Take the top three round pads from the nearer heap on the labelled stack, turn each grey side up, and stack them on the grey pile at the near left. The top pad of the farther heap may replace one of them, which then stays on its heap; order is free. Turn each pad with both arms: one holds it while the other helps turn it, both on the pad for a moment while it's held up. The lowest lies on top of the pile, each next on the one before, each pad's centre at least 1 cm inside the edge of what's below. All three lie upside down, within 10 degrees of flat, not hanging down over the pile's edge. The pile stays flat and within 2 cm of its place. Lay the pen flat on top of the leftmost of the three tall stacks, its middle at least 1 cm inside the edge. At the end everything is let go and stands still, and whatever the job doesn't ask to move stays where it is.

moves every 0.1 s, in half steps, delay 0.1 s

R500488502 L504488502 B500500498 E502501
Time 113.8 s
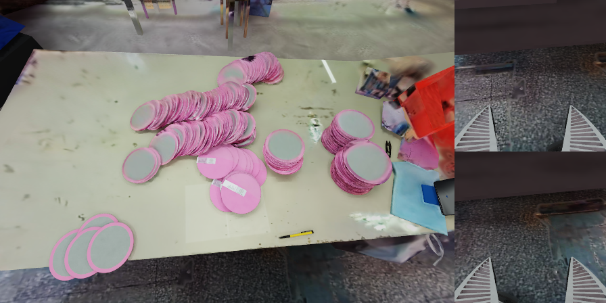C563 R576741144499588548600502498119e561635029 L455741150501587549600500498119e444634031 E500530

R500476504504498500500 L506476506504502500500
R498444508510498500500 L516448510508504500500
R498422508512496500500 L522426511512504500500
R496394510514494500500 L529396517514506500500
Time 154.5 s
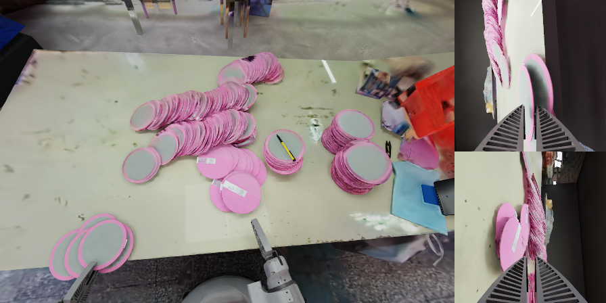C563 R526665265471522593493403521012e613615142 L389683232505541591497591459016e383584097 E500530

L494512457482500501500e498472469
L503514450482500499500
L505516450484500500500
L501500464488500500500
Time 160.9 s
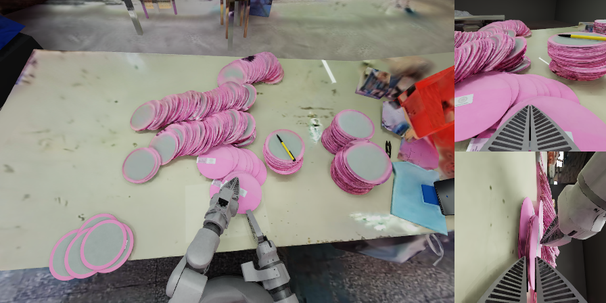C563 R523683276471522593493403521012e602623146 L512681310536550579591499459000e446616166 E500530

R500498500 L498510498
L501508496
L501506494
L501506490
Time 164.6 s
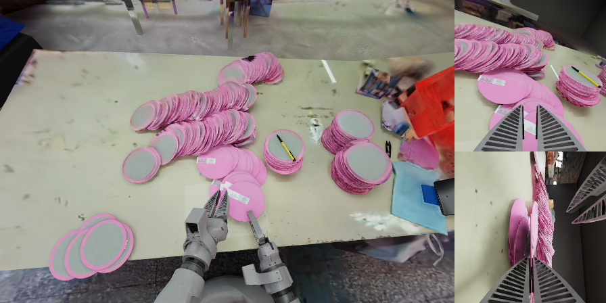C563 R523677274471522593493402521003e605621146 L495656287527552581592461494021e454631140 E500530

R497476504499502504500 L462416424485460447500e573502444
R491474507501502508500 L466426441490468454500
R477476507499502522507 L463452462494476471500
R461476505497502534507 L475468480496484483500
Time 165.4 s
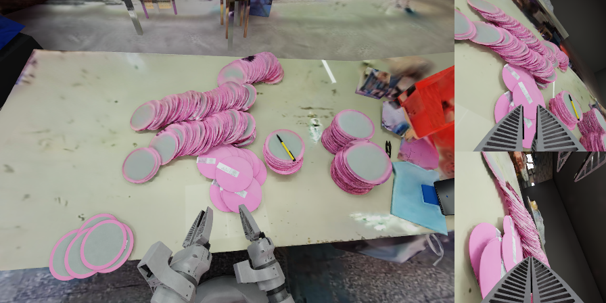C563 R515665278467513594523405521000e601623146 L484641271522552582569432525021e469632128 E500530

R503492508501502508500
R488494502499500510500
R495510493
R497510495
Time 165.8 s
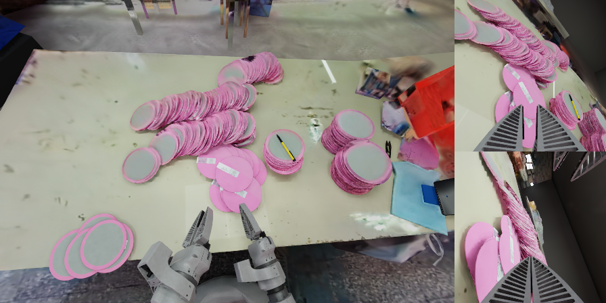C563 R515663279468511594524405519000e601623146 L484641271522553582569432525021e469632127 E500530

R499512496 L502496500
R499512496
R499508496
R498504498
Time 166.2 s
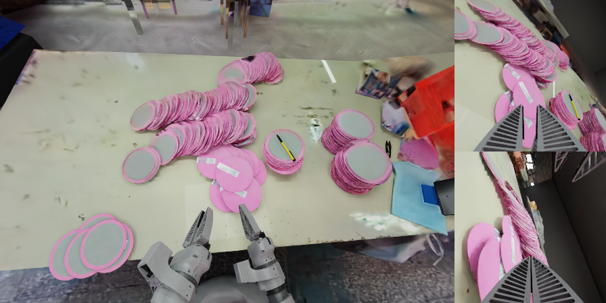C563 R515664278468512594524405520000e601623146 L485641271522553582569432525021e468632128 E500530

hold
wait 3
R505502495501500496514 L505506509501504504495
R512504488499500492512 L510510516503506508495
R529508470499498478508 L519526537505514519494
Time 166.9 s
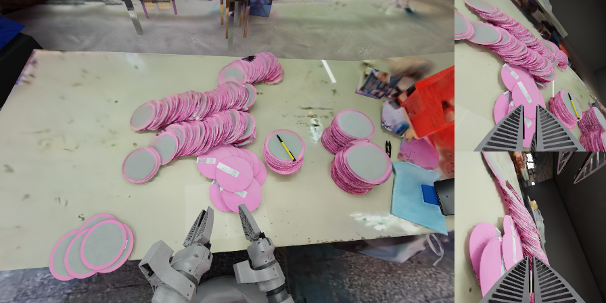C563 R515664278468513594523405521007e602623145 L486641272523552582570433523017e466632129 E500530

R541510455501496468500 L525540554508520525494e393504545
R550512451499498465500 L530554573511528536495e367492566
R551512453499498465500 L526564585514534544495
R539518467500498474500 L525564592518534547495
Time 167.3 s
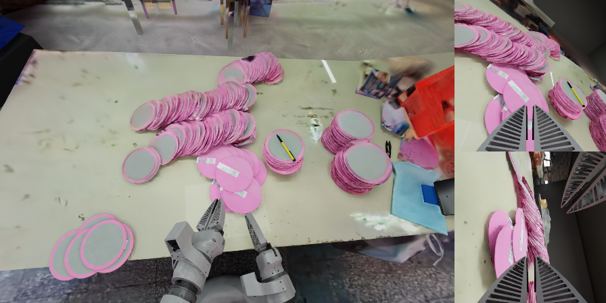C563 R522666269470521593504403523011e609618143 L495649282528552581584446505006e449631138 E500530

R529526482500498484500 L527562597518534547500
R513540492501498492500 L529560597518534545500
R506554499 L526554601520534545500
R494558501 L519552590521528539500
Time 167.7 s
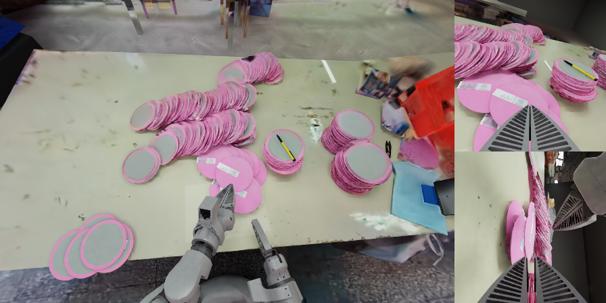C563 R527674266472524593494403523011e611617142 L508665301535552578594480472000e436620159 E500530

R490558503 L513548581518522531500
R489550508 L510546556513516520500
R488538514 L508536540508510513500
R487516520 L505524519505504507500
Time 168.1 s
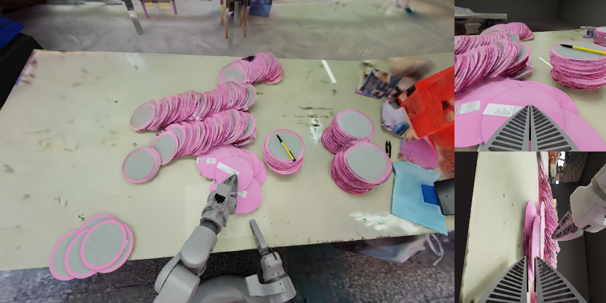C563 R526684267471524593493403523011e606621142 L510675311536551578592497460000e438610170 E500530

R487502522 L505510509
R490496517 L506504503
R492498511 L504500503
R495498505 L504496503
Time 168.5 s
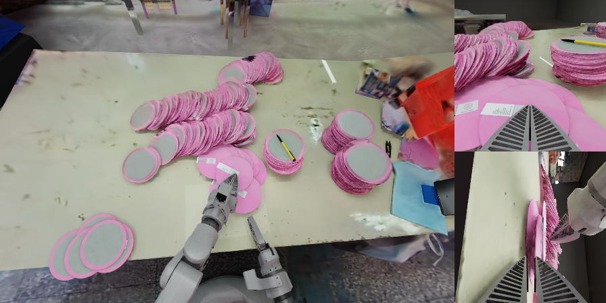C563 R525685270471524593494403523011e604622143 L510677313535551578592499460000e440609172 E500530

R495498503 L504496503
R495498503 L504496503
R495498503 L502498502
R496498501 L502498500
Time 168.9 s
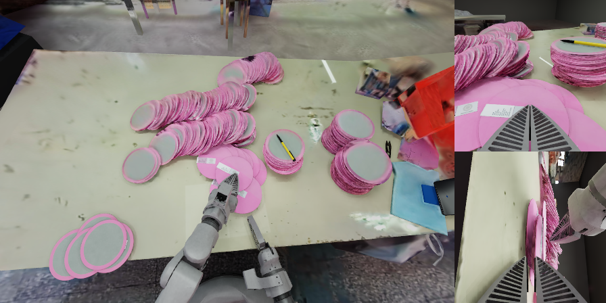C563 R525685270471524593494403523011e604622143 L511677313535551578591499459000e440608173 E500530

hold
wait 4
R502496502
R502494502
R503490508502500498500 L498502498
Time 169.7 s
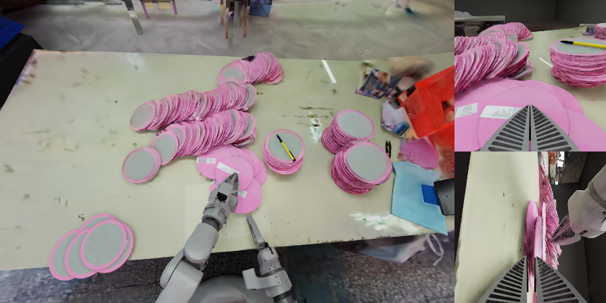C563 R524685271471524593494403523011e603622144 L511677313536551579591499459000e440608173 E500530

R506488515 L498502498498502500500
R505490519504500499500 L496504497
R503492519 L496504499
R498492514 L498510500
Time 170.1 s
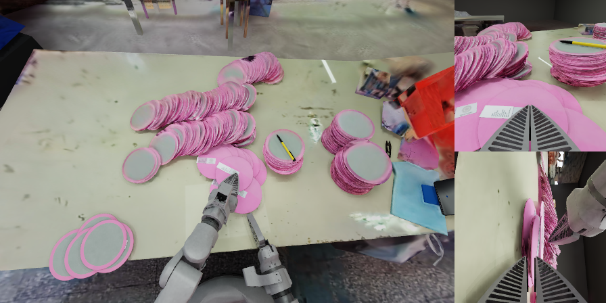C563 R525684273471523593493403522011e603622145 L511677313536551578591499458000e440608173 E500530

R494492511 L500516500
R497496508 L502516500
R497496506 L504516503
R499496504 L502512500
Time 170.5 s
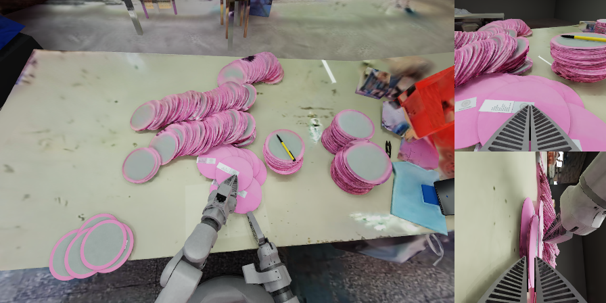C563 R524684274471522593493403521011e603622146 L510681312536552578591499459000e440608173 E500530

R499496504 L500506498
R499496504 L498506498
R499496504 L498506498
R500496502 L498506498
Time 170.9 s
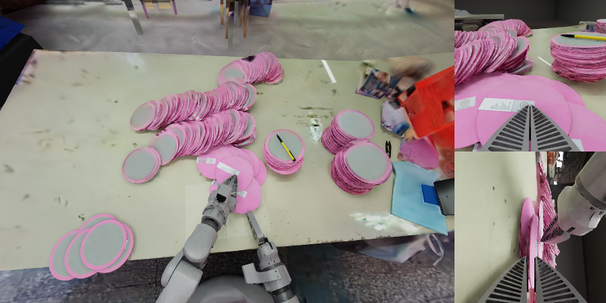C563 R524683275471522593493403521011e603623146 L510681313536551578591499459000e441608173 E500530

R500496502 L498504498
L498504498
L500504498
L500504498
L500504498
R500498500 L500504498
R500496500 L500506498
L501506496
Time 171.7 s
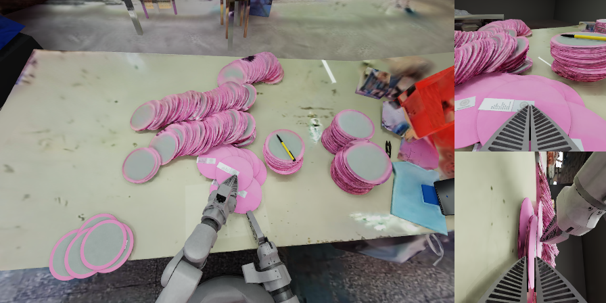C563 R524683275471522593493402521011e603623146 L510681312536551578591499458000e441608173 E500530

L501506492
R504500501 L504504486
R504500501 L503506480
R504500501 L506506475
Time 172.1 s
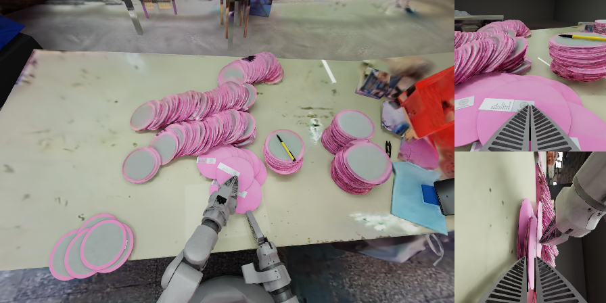C563 R523683275470522593494402521011e603623146 L511681311537550578591499458000e440610172 E500530

L506508471
L507508469
L507508469
L507508467
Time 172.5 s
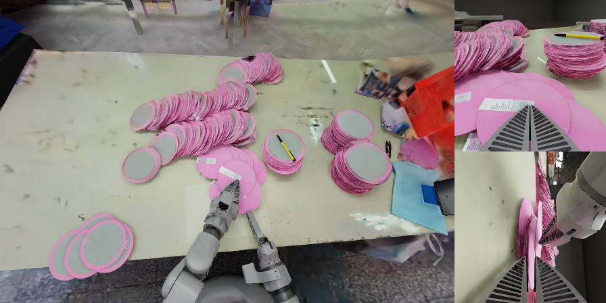C563 R524683275471522593493402521011e603622146 L513681306536550578591499458000e438613168 E500530

L507508467
L509508467
L509508467
L508508471
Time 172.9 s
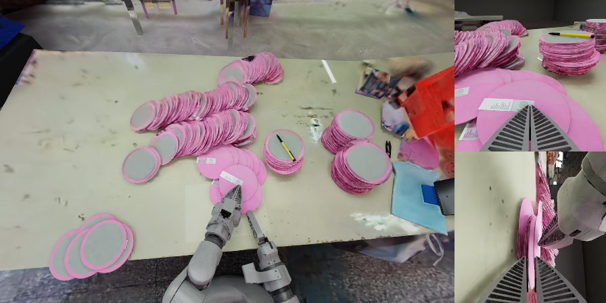C563 R524683275471522593493402521011e603622146 L514681301536550579591500458000e437617163 E500530

L506510475
L505510480
L504510484
L501506490
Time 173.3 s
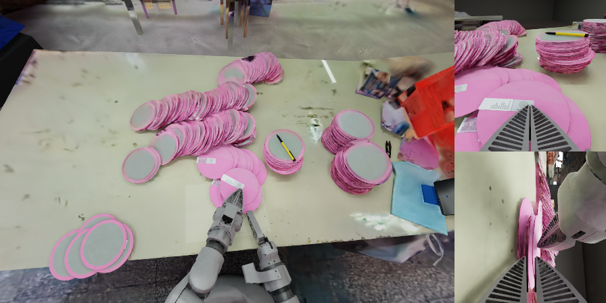C563 R524683275471522593493402521011e603622146 L515681298536550579591500458000e436619161 E500530

L501504492
L501490494
L499474496
L494474515
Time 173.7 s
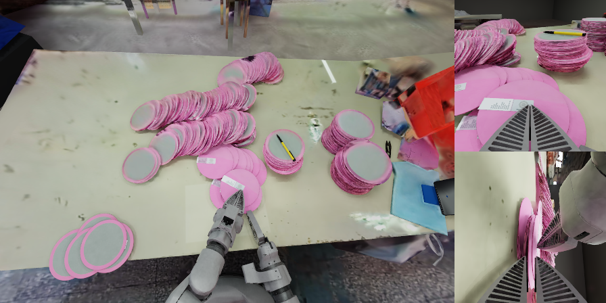C563 R524682275471522593493402521011e603622146 L516680296536551578591500458000e436618161 E500530

L491484533
L486488555
L486482573
L486484569
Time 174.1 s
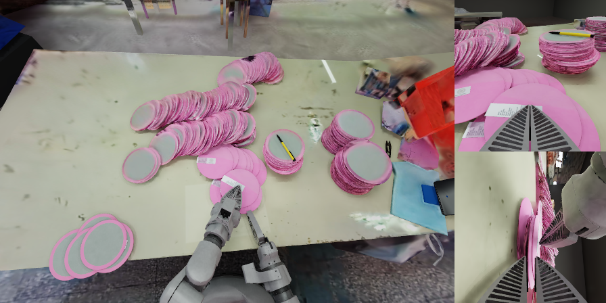C563 R524682275471522593493402521011e603622146 L513680302536553577591499458000e436615165 E500530

L492486555
L497496532
L504502517
L505506507
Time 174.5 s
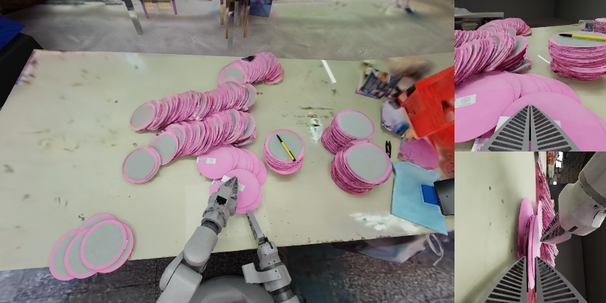C563 R524682275471522593493402521011e603622146 L511681310536552577591499459000e439610171 E500530

L503506505
L502506500
L500504498
L500504498
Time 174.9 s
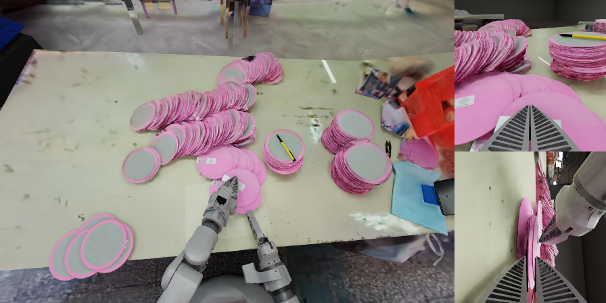C563 R524682275471522593493402521011e603622146 L511681311536551578591499458000e440609172 E500530

L500504498
L500504498
L500504498
L500504498
L500504498
L500504498
L500504498
R501500496 L500504498
R503500492 L500504498
R504504488 L500504498
R504506488 L500504498
R503506492 L500504498
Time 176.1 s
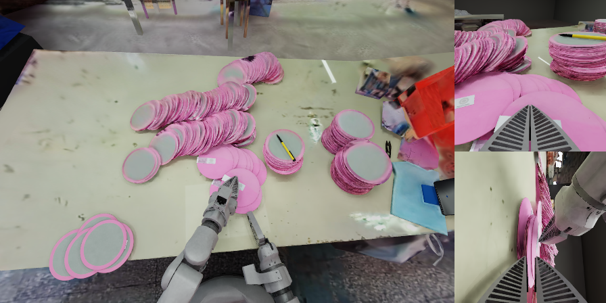C563 R524682274471522593493402521012e603622145 L511681311536551578591499458000e440609172 E500530

R503504494 L500504498
R500502498 L500504498
R498502502 L500504498
R497502504 L500504498
R497502506 L500504498
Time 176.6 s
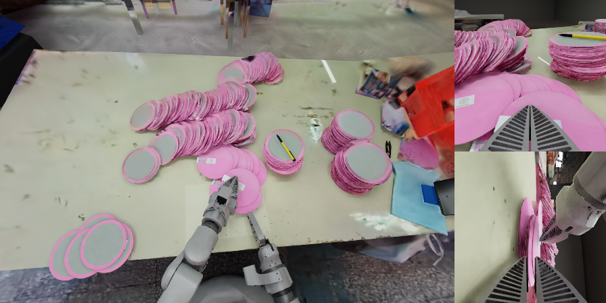C563 R525683273471522593493402521012e603622145 L511681311536551578591499458000e440609172 E500530

R493500505 L500504498
R492498503 L500504498
R492498501 L500504498
R494498501 L500504498
R494498501 L500504498
R494498501
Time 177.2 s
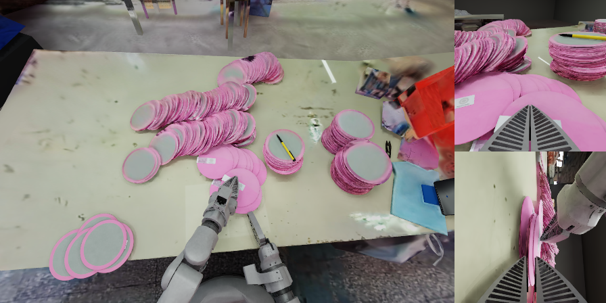C563 R525683274471522593493402521012e603622145 L511681311536551578591499458000e440609172 E500530

R496500501 L500504498
L500504498
L500504498
L500504498
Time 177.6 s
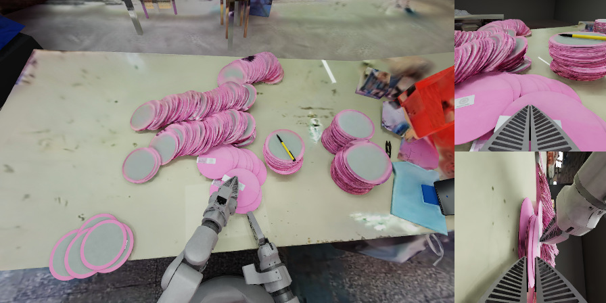C563 R524683274471522593493402521012e603622145 L511681311536551578591499458000e440610172 E500530

L501504496
L501504494
L501504490
L502506486
L503506482
L503506480
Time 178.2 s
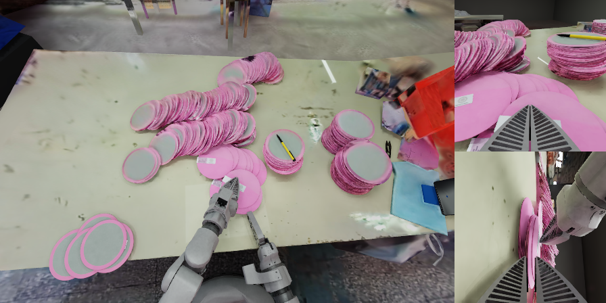C563 R524683274471522593493402521012e603622145 L512681309537550578591499458000e440611170 E500530

L503506478
L503506476
L503506476
L503506476
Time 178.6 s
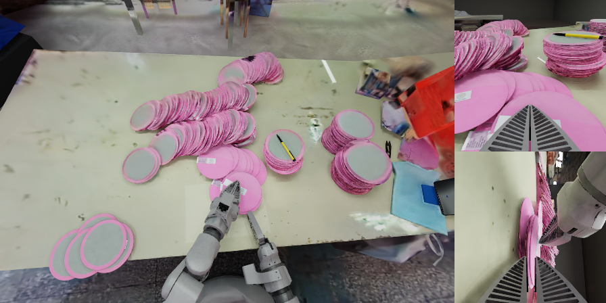C563 R524683274471522593493402521012e603622145 L513681306537550578591499458000e438614167 E500530

L503506476
L503506476
L503506478
L503506478
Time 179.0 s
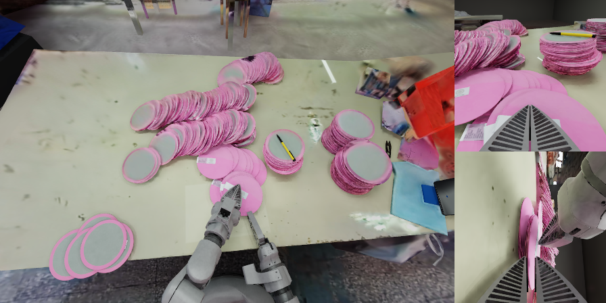C563 R524683274471522593493402521012e603622145 L514681302536550578591500458000e437616164 E500530

L505506477
L505508477
L505508479
L505508480
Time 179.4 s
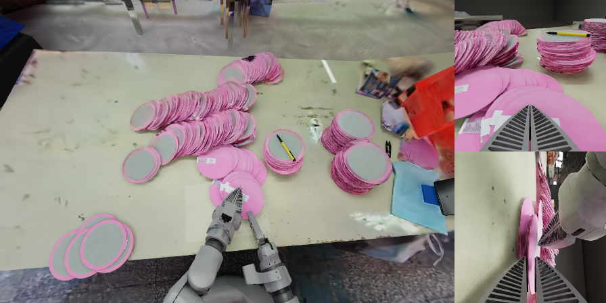C563 R524683274471522593493402521012e603622145 L515681298536550579591500458000e436618161 E500530

L502508484
L502508486
L501508490
L501508494
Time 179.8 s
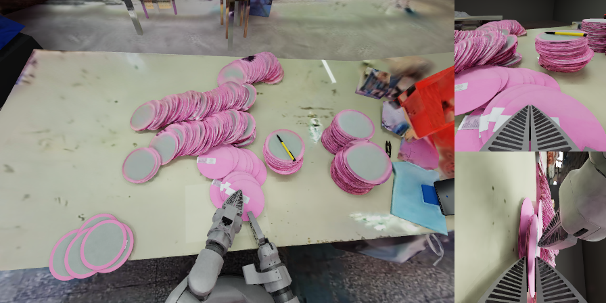C563 R524683274471522593493402521012e603622145 L515681296536550579591500458000e435619160 E500530

L501508494
L501508494
L501508494
L501508494
L501508494
L501508494
R500500498 L501508494
R501500494 L501508494
R503500492 L501494494
R505502491 L501480494
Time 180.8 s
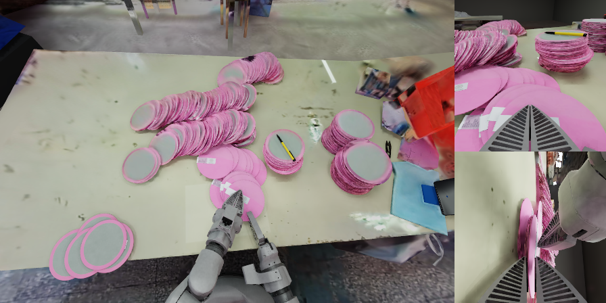C563 R524683274470522593494402521012e603622145 L515680296536550578591500458000e435619159 E500530

R509502493 L493454491497496493500
R509504495 L485432492495490489500
R508496497498502498495 L469426473489480476522
R508490497498502498495 L457426460485472465522
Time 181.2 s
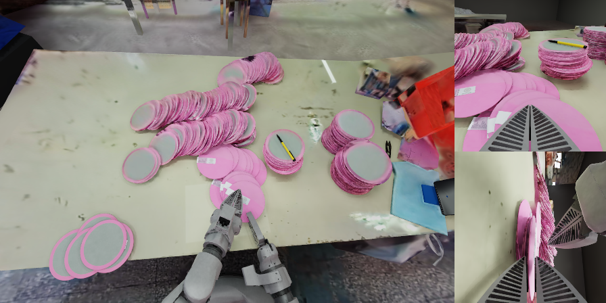C563 R524681273470521593494402521010e604622145 L512671294535551579593493464004e434621156 E500530

R508480497500500498495 L448424440480464455514
R510472499501500496495 L441418429477456446500
R510474499 L442416425478454442500
R510472501 L446416424480456441500
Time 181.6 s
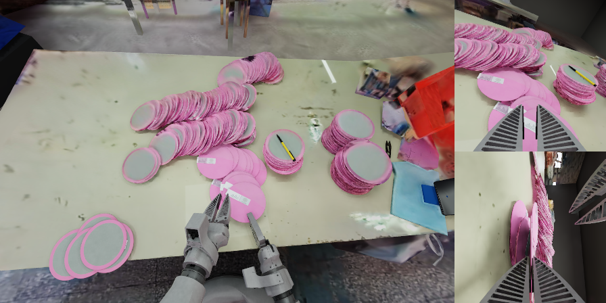C563 R524677273470522593494402521003e606621145 L496655285527551581592461494020e440630141 E500530

R501472504501502504500 L454424437485462447500
R497474508501502508507 L465434449488468456500
R481478505499502522500 L478454469492478471500
R465476505497502534500 L488468482497488481500e512502488
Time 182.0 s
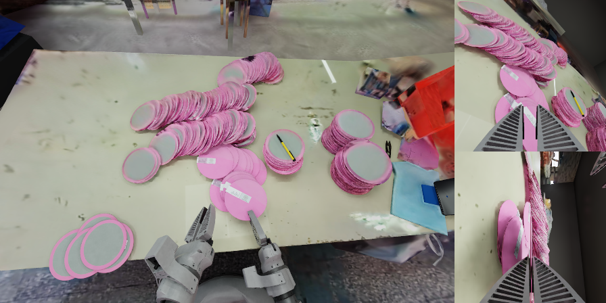C563 R523671274470520593499402520003e606620145 L486642273523552582573435521020e457634129 E500530

R449474505495502546500 L495484491499496492500e479504495
R440468508497500552500 L490494499
R436466507496498556500 L496496501
R436466509494498556500 L500494502
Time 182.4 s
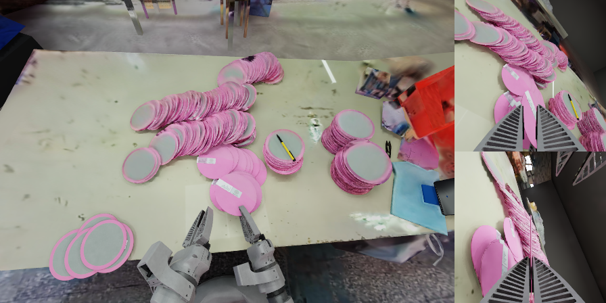C563 R513663277466510594530407521003e601624145 L485640271523552582569432524020e458634128 E500530

R438466507494496554500 L500492502
R442466508495494552500 L500492502e478502501
R457476506494496540500 L498494502e474502500
R467480505496496528500e464516495 L493500503
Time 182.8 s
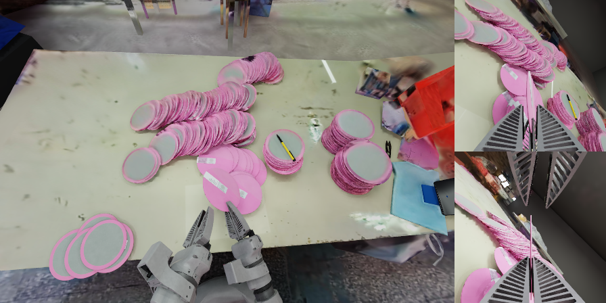C563 R500656279461499592563427526003e592628145 L484639271523552583568431524020e456634128 E500530

R483488506500498516500
R490506497499500508500
R497508495
R499506496
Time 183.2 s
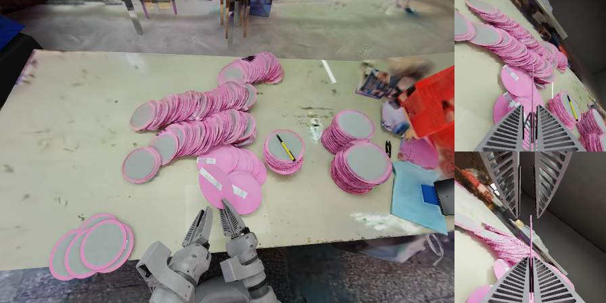C563 R498653281461496592568432526003e588630145 L484640271523552583568431524020e455634128 E500530

R501506496
R501506496
R501504496
hold
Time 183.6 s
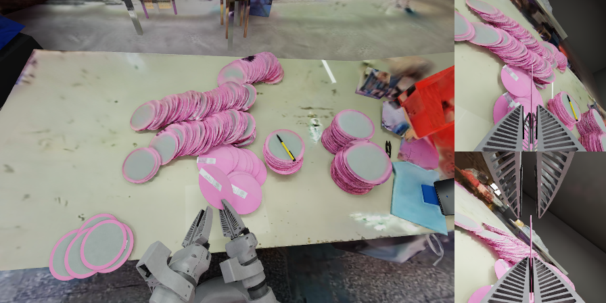C563 R498654280461496592568432526003e588630144 L484639271523551583568431524020e455634128 E500530

hold
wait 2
L503504507
L504508513
L506516529
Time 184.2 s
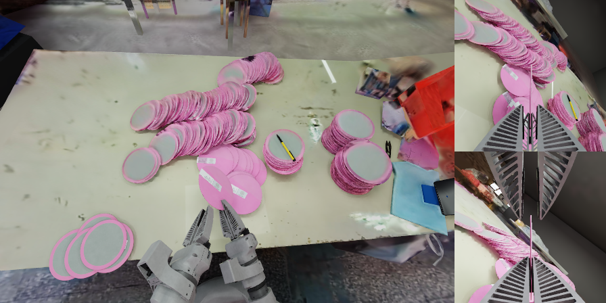C563 R498654280461496592568432526003e588630144 L485640272523552582568431524020e454634129 E500530

L506526543
L506524543500498500495
L505520537500498500495
L503512523502500500494e480496515
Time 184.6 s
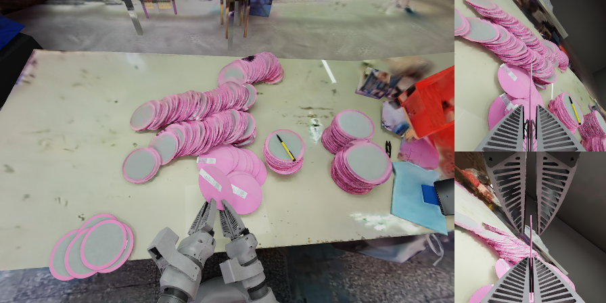C563 R498654280461496592568432526003e588630144 L487644279523552582568431524017e453633133 E500530

L498506512502500502495e479498509
L495502505500500502495
L500500502500500500495
L500500500500500500495
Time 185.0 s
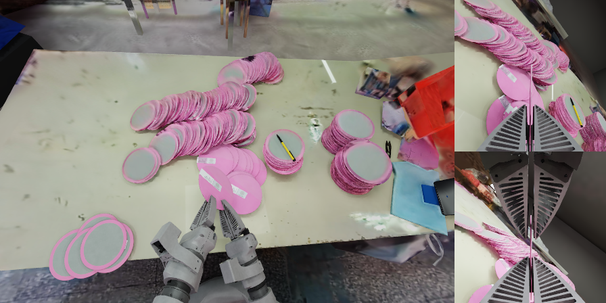C563 R498654280461496592568432526003e588630144 L487645281523551583568431524007e451633134 E500530

L500500500500500500495
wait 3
L500502500500500500507
L500502500
L500500500
hold
R500502500498498500514
R500502500498498500510
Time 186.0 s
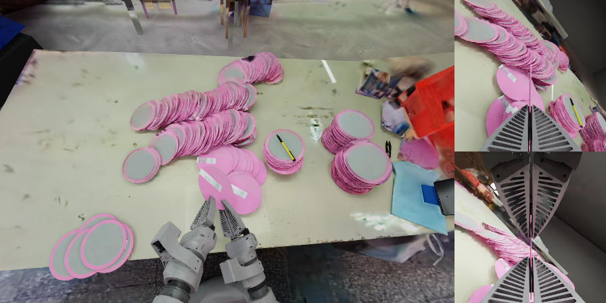C563 R498654280461496592568432526005e588630144 L487645281523551583568431524002e451633134 E500530

R502502500500500500505
hold
hold
R496500499
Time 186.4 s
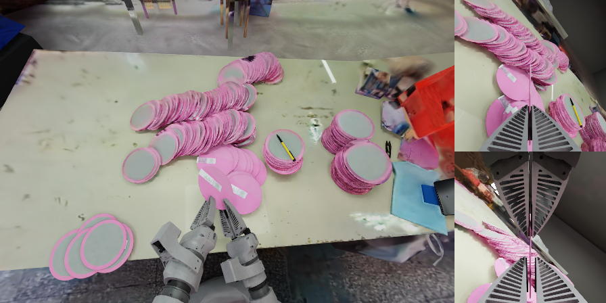C563 R499654280461497592568431526012e589630144 L487645281523551583568431524002e451633134 E500530

R499500492
R504502484
R517504466500500498500 L498502500
R527508451501500494500
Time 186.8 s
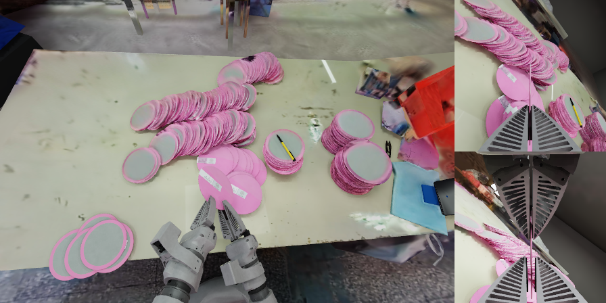C563 R498654278460496592568432527012e590630143 L487645281523551583568431524002e450633134 E500530

R544516450501502480500 L481504491505506511500
R555520453503504468500 L466506483507510519500
R570528466505506448500 L432516468513518538500
R576534477505506434500 L409520457519524551500
